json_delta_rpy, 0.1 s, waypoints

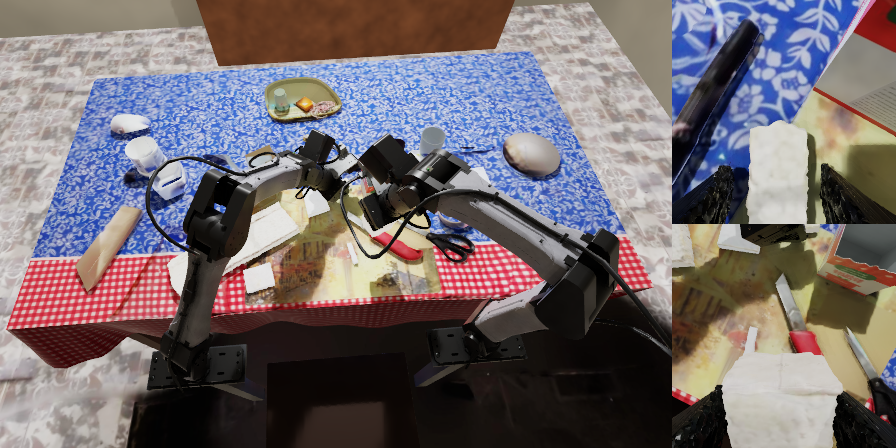R 253 -110 193, 36 17 -92, 42 -91 0, 58. L 448 -40 14, 30 -47 -83, -85 -53 -1, 52. Camera -150 2 871, 49 -2 -87, -8 -100 -2

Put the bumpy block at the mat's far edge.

{"right": {"position": {"x": 0.0, "y": 0.0, "z": -2.0}, "rotation": {"roll": 0.0, "pitch": 0.0, "yaw": 0.3}, "grip": 0.51}, "left": {"position": {"x": -9.2, "y": 10.7, "z": 30.0}, "rotation": {"roll": 0.2, "pitch": 0.4, "yaw": -0.2}, "grip": 0.63}}
